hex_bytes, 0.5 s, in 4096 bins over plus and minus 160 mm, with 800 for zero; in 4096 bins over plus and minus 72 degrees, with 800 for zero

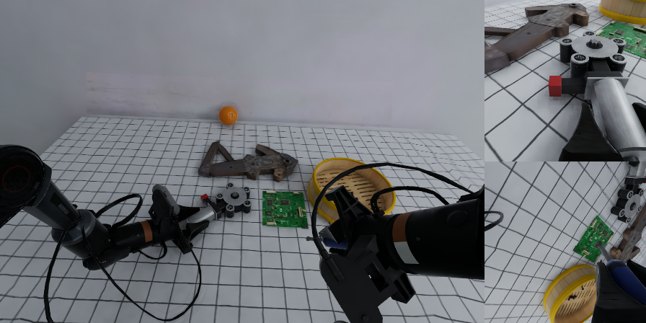R 149 310 166, -19 86 48, -53 -50 69, 20. L -89 488 315, 74 38 56, 61 -2 -79, 41. Camera 512, 3 68 74, 100 -4 0

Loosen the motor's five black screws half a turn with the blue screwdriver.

800800800800800800FFF80C8098047FC802807FFF
